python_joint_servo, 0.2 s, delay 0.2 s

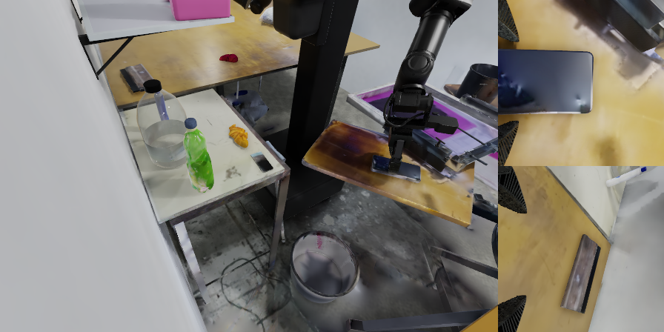R joints 17 -20 -66 -109 7 27 97, 267 -549 240, 71 40 -58, 48 -88 -2, 95. L joints 69 42 43 -97 157 -12 58, 1 665 22, -10 13 -99, 79 61 0, 91. Camera 719 947 645, -34 -61 -71, -87 49 0
right.servo_j([0.301, -0.343, -1.148, -1.895, 0.127, 0.472, 1.685])
right.gripper.move(0.095)
left.servo_j([1.207, 0.732, 0.751, -1.700, 2.734, -0.215, 1.009])
left.gripper.move(0.091)

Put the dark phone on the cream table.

left.servo_j([1.210, 0.734, 0.751, -1.694, 2.727, -0.205, 1.001])
left.gripper.move(0.036)
